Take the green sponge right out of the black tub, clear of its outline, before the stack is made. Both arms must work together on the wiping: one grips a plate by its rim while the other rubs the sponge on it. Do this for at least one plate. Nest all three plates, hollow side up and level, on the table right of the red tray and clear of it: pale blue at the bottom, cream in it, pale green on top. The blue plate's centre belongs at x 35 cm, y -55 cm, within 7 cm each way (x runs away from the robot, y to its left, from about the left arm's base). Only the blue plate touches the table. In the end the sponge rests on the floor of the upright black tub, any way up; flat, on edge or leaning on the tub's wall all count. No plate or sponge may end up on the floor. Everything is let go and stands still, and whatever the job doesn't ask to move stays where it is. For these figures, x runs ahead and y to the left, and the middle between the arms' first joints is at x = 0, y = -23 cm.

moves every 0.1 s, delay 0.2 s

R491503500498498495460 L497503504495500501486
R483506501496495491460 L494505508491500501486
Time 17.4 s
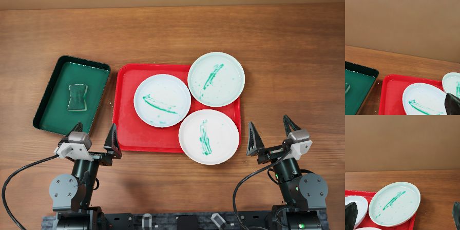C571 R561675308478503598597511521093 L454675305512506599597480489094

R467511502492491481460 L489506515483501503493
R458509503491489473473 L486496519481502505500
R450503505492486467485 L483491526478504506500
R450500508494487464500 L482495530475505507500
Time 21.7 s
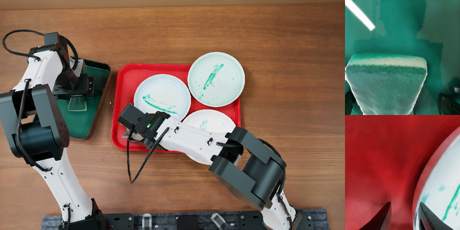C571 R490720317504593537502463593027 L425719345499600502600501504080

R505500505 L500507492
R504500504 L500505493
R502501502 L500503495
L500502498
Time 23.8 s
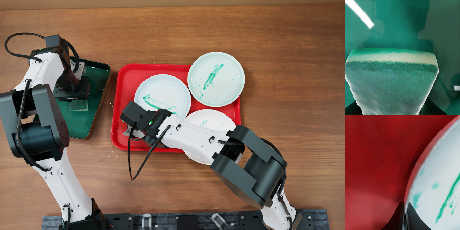C571 R491720319504593537503463593004 L425721342500600498600500504045

R499443494505496507497 L505419510508500502490
R499441488505493506497 L513413509511500503490
R500455477502487501497 L532426495511499503490
R501469467499482497497 L551442485510499502490
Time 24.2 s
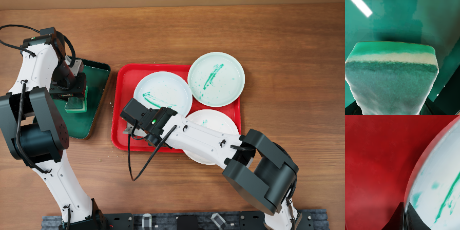C571 R492709318500592539503461592004 L426705339502600491600499504045

R500481466498482496497 L567459474507499501490
R501485472498484497497 L572471468504498500490
R501486484500490499497 L574478473503496500490
R502485490501494500497 L575481478503494500490
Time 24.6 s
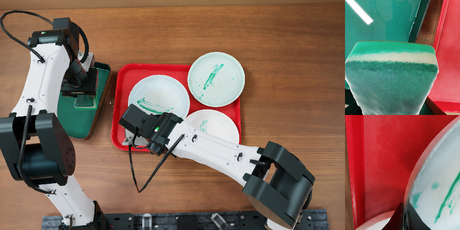C571 R492704309498593536488464593004 L446692333499600498600501500045

R501486493502496501497 L576484487503493500490
R501486494502497501497 L575487492503493500490
R501486494502498502497 L566488498503492499490
R501485495502498502497 L559489505504492499490
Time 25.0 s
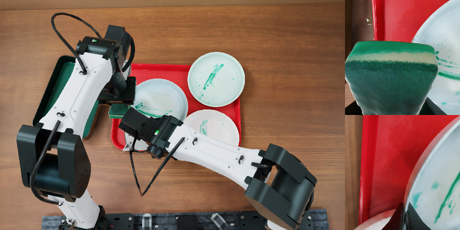C571 R492704308498594535484465592004 L471691326498600498600502498045

R501487496 L543492505503493499490
R501493498 L532492504502494499490
L519490503502495499490
R502502500 L512490504503496498490
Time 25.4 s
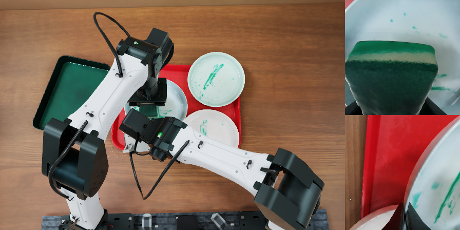C571 R492700307495593537483463591004 L487691327497600499600503501045

L508490503503497498490
L507490503502498498490
L507490503
L507490503503499498490
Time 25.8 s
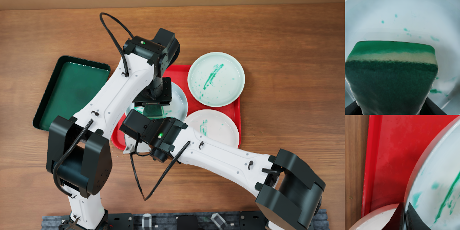C571 R492700307495593536483463591004 L488691327497600499600503504045

L505492502
L503495500
L502494501
L501495501
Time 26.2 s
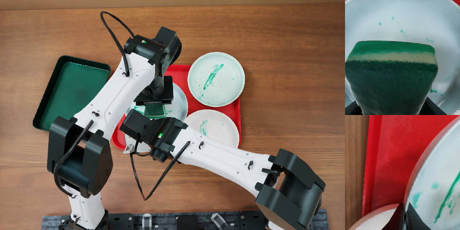C571 R492700307495593536483463591004 L489689328498600500600502505045

L501496500
L500497499
L500497499
L500498499
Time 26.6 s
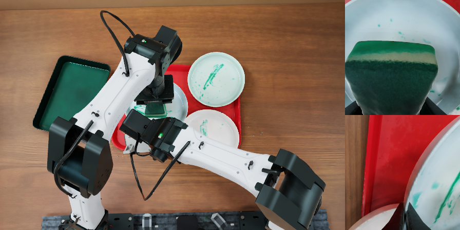C571 R492700307495593537483463591004 L489689328499600501600501505045

L500498500
L500498500
L500498500
L500498500
L500498500
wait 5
L502510501
L504522502
L503532500
L499540494496500502490
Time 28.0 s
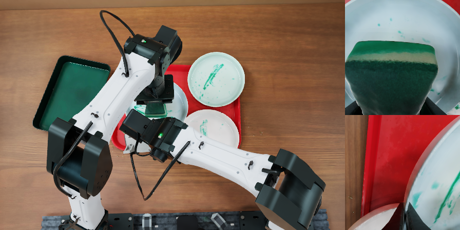C571 R492700307495593537483463591004 L490689329500600504600500505045

L500537497495500503490
L504533501495500503490
L514530498495500503490
L523528493495499503490
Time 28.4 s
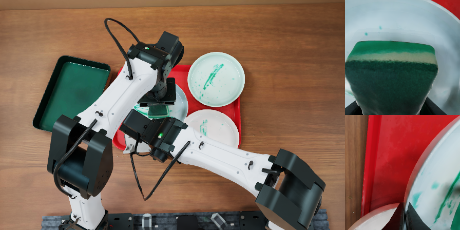C571 R492700307495593537483463591004 L492695330501600505600499504045

L512523487496499502490
L496519484498498501490
L472520486497498502490
L458515487497498503490
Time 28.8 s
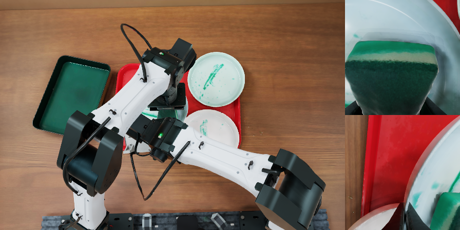C571 R492700307495593536482463591004 L498700327501600503600499502045

R500499502 L457514500497498503490
R500499502 L460517509497500503490
R500499502 L479519514496502503490
L495521516496503504490
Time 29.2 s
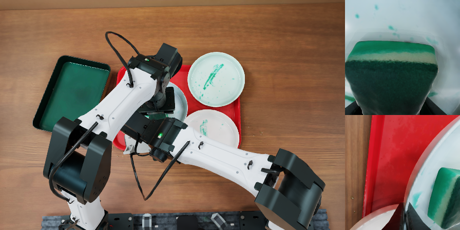C571 R492701307495593536482464592004 L488700326502600503600498506045

L515522514496502504490
L527522510497501503490
R498498499 L529521498497501503490
R497497500 L527520487496500503490
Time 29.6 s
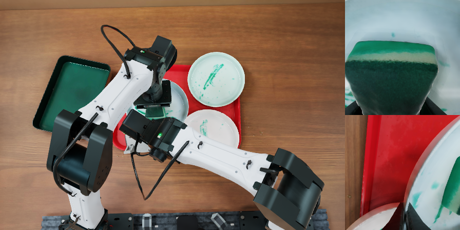C571 R493701307497593537481464591004 L490701331501600503600499504045

R496497500 L509521480495498503490
R497497500 L493523477495497503490
R497497500 L472525480495497503490
R499496503 L459520483495498503490
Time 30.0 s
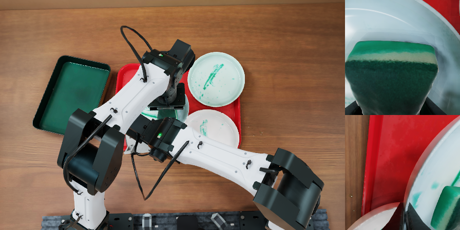C571 R493701306496594535482465592004 L497702328501600505600499503045

R501496505503501499497 L457520493494499504490
R505496506504502498497 L457521502493500505490
R506496507503502498497 L474523510494501506490
R505496506503502498497 L487522515495502507490
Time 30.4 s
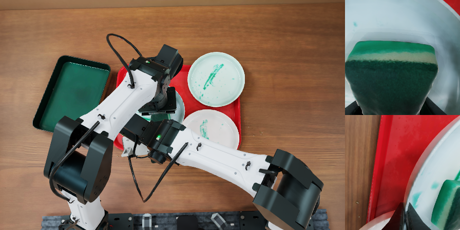C571 R490701305493594534481466592004 L491702327505600505600495506045

R504497505502502499497 L504523513495502508490
R502498501 L516525508496501508490
R499498499 L518526497496500508490
R494498496499499502497 L519525488496499507490
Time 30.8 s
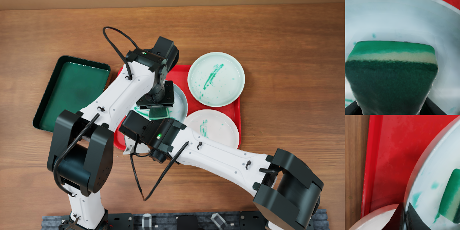C571 R493701308498593537482463591004 L493701331504600503600495504045

R491498496499498503497 L505525480495498505490
R490498497499497503497 L494525474494498503490
R491497497500497503497 L476525475493498502490
R493496500501498502497 L464523478492499502490
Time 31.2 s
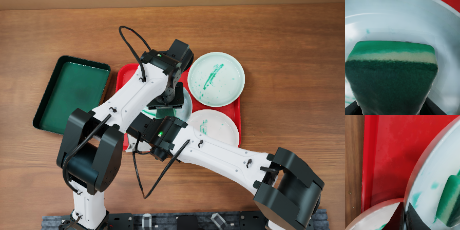C571 R494701307499594535484465592004 L496702329500600507600500504045

R497496504 L462523490492499502490
R502497505 L463523499492501503490
R506497506502502498497 L477524507493502505490
R507498505502502498497 L486524513494502507490
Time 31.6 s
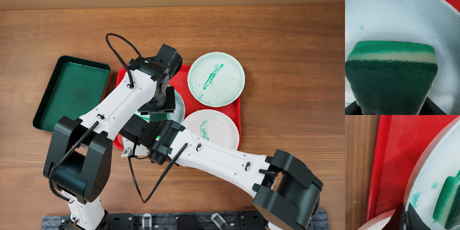C571 R490701305493594535480465592004 L491702327505600505600494506045

R507499505501503498497 L499525510495501509490
R505500501 L508527503495501509490
R502500498 L499518495495500509490
R497500497 L488507490496499508490
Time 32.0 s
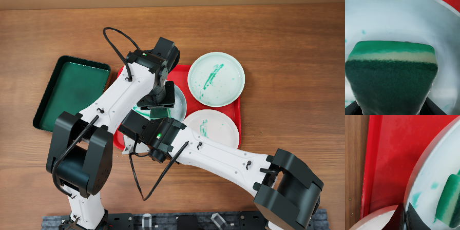C571 R493700307497593537481463591004 L493701330506600504600494504045

R495500498 L486484493496498506490
R496501498 L488463493496498506490
R498502497 L493468502500499503490
R502508492496498500497 L498483511505499501490
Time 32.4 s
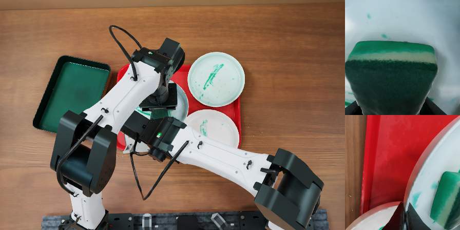C571 R491699309496592539483461590004 L491697325499600496600501503045

R503509491496498499497 L495500506502499502490
R503509491496498499497 L494507503500499503490
R504509491496498499497 L500500500500500500490
R503508493496499499497 L500500500
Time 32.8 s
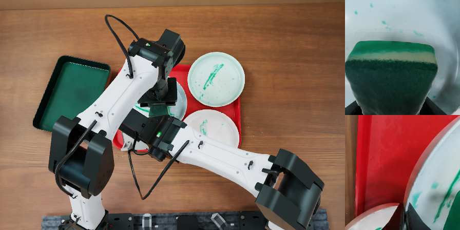C571 R491698309495592539484460590004 L492691327501600500600499504045

R502505496
R501503498
R501502498
R501502499
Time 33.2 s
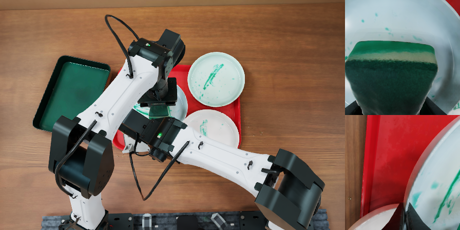C571 R492700307495593537483463591004 L492691327501600500600499504045

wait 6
L492501500
L485501500
R511501501 L469501499
R521501502500501500497 L454501497
R541499504501503500497 L439502495
R554493510502504502497 L435503495
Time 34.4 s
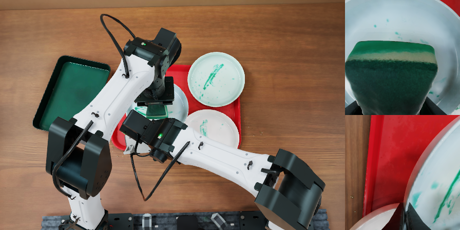C571 R495702306498594535482465592004 L486690328501600500600499505045

R567491511502505502497 L433505497499503501490
R571493511502504502497 L433506500499504502490
R573496509501503502497 L435509505499505502490
R573497508501502501497 L435510509499506502490
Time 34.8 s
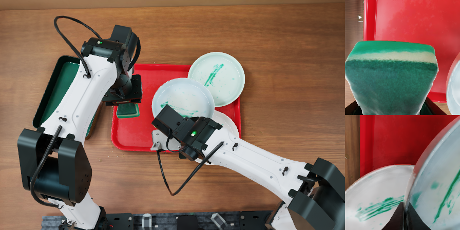C571 R517700308500593536490464593004 L464689329502600501600498509045

R572498508501501501497 L436513515499506502490
R570498508501500501497 L438515522498506502490
R570499508500499501497 L441519529498506502490
R570500507500497500497 L443522529497506502490
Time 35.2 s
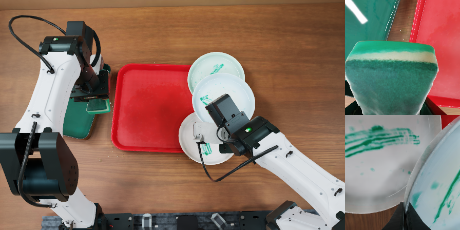C571 R545700311503593537500463593004 L444689334502600503600498509045

R569500507500496501497 L452532523497505502490
R568500507501495501497 L460542517497505502490
R561511507501495501497 L475550508496504501490
R553522507501494501497 L484553503496504501490
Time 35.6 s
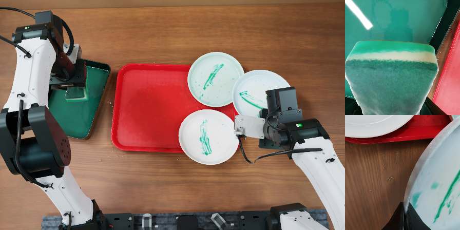C571 R572699313506593536508463593004 L429696343501600503600499508045

R533539504499493502497 L491553495495503500490
R518551500497492502497 L495556487493502500490
R503546497497493503497 L495551485492501500490
R498538496497495503497 L495545484492501500490
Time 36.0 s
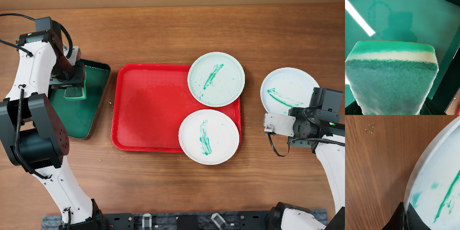C571 R588708317507591540507460591004 L426707347500600507600500505045

R496527498498497503497 L495538486493501500490
R497522499498498503497 L495535486493500500490
R497516498498499503497 L495530486493500500490
R497510498499499503497 L495526485493500500490
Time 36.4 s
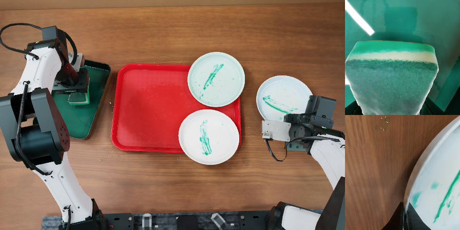C571 R588717316506592539503461592004 L426714347500600506600500505045

R498507499499499503497 L495522485494500500490
R498505500 L495521486494500500490
R498505500 L495521486494500500490
R498505500 L495520486494500500490
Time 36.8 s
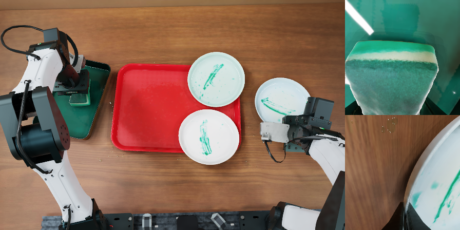C571 R588719315505592538503462592004 L426716347500600505600500505045

R499504501 L496517488495500500490
R499502500 L497511492496501500490
R499502499 L499504498
R499502499
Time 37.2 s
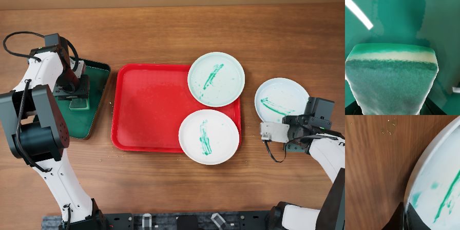C571 R588720316504592538503462592004 L425721344500600500600500505045

R499502499
R499502499
R499501499
R499501499
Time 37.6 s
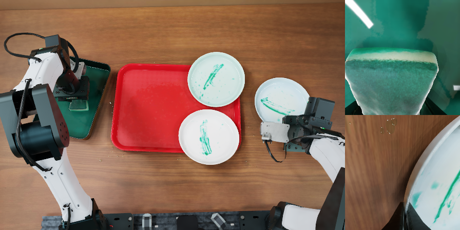C571 R588720316503592538503462592004 L425721343500600500600500504045

hold
L500499502
L500499502
L500498502
L500498502
L500498502
L500498502
L500499502
L500499502
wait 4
R500500500501500500524 L500500500500500500528
R500500501501500500524 L500500500500500500528
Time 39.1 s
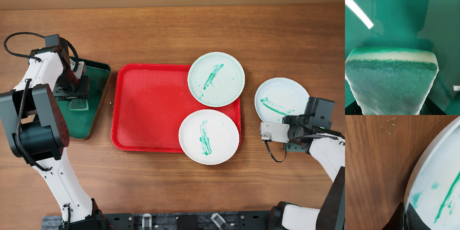C571 R588720316503592538503462592004 L425721344500600500600500504045

R501499500500500499515 L500500500500500500523
R503498500
R503498500
R503498501
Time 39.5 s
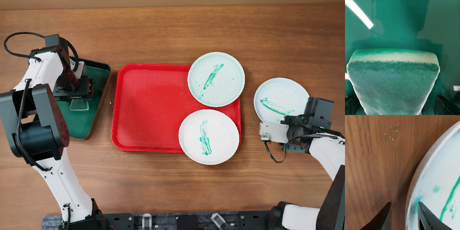C571 R587720315501593537504463593026 L425721344500600500600500504071

R503488499503501497500
R503478497506501496500
R495463493507501497500 L500488500
R487456489507501498500 L500477499
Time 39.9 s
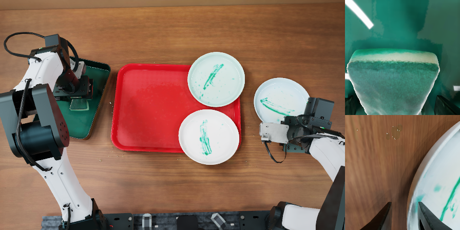C571 R587718315502592538503461592026 L425721344500600500600500504071

R469456483504501501500 L500453499
R453456482502500503500 L499433499503500501500
R442466482501501504500 L498423497506500501500
R438473483502504505500 L498421495509500502500
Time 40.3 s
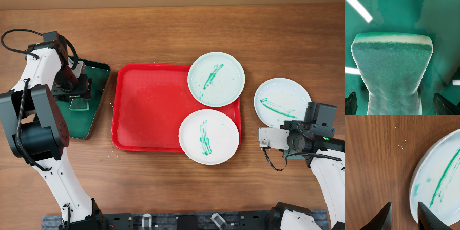C571 R577706306499593537500463593026 L426713341502600492600498504071

R436484479500507506500 L498438492508500502500
R436488477499509506500 L498455492506500501500
R436488478499511507500 L498474494504500501500
R436488478499512507500 L498483497504500501500
